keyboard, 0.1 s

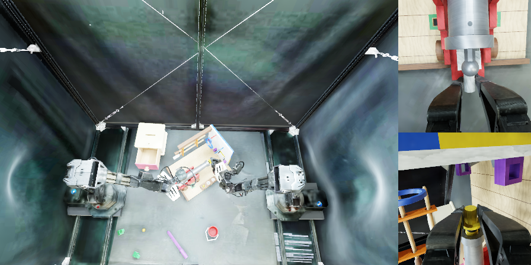R 99 1169 407, -34 43 84, 19 90 -39, 15. L -101 1201 267, 28 94 20, 58 0 -81, 13. Camera 1248, 2 90 44, 100 -2 0

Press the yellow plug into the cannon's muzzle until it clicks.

R> a2 s2 x15 L> x13
